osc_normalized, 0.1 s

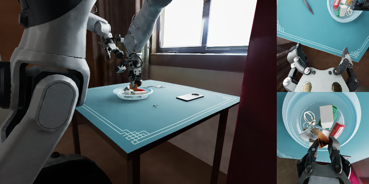R 353 48 61, 0 0 -100, 97 26 0, 31. L 399 325 202, 15 -45 -88, -95 -32 0, 120. Camera -192 -656 259, 61 75 -25, 78 -63 0

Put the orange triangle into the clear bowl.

[-0.003, 0.003, 0.003, 0.000, 0.000, 0.000, 0.29, 0.000, 0.000, 0.000, 0.000, 0.000, 0.000, -1.00]
